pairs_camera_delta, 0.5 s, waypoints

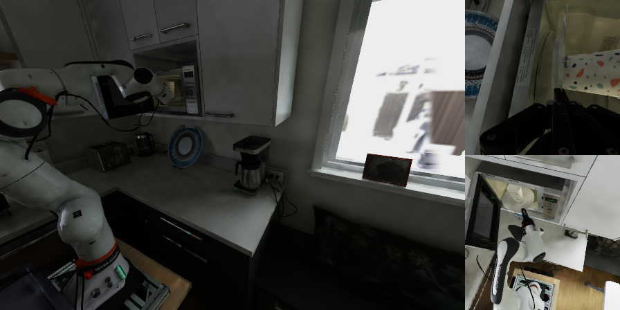R -414 -361 1007, -13 -9 99, 0 -100 -9, 1. Camera 648, -2 -93 -36

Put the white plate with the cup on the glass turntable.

position x=+37 y=-38 z=+89 rotation rx=+1.1 ry=+6.9 rz=+4.1 grip=-1
